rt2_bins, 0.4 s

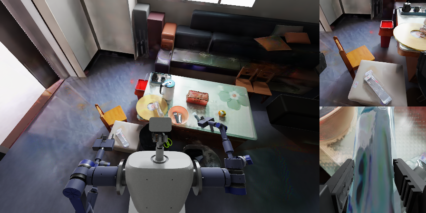R 647 -456 120, 58 34 -74, 50 -87 0, 34. L 371 439 328, 93 2 -37, 0 -100 -4, 82. Camera -116 18 1504, 56 -2 -83, 0 -100 3

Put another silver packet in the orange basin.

0 132 160 130 128 134 125 173 128 128 128 128 128 128 0
